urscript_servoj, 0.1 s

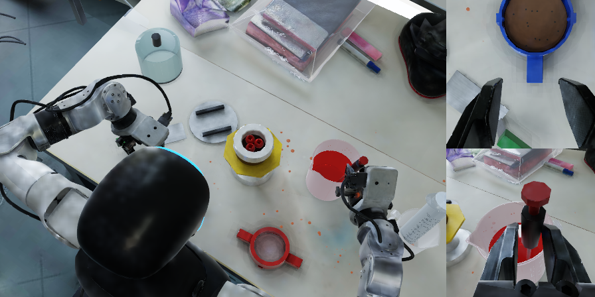R joints -13 -63 -3 -15 66 34 19, 348 -190 144, 81 50 -32, 49 -86 -10, 17. L joints -20 81 -17 -19 -19 19 -76, 216 186 67, -2 -44 -90, -99 10 -3, 45. Camera -79 -151 927, 39 22 -89, 50 -87 0
servoj([-0.2296, -1.0914, -0.0508, -0.2619, 1.1451, 0.5883, 0.3261]) # right
rq_move(203) # right
servoj([-0.3465, 1.4128, -0.2966, -0.3396, -0.3232, 0.3246, -1.3314]) # left
rq_move(115) # left

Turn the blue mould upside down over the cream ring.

servoj([-0.1906, -1.0740, -0.0528, -0.2343, 1.1038, 0.5263, 0.3819]) # right
rq_move(255) # right
servoj([-0.3283, 1.4223, -0.3040, -0.3470, -0.3186, 0.3385, -1.3319]) # left
rq_move(111) # left
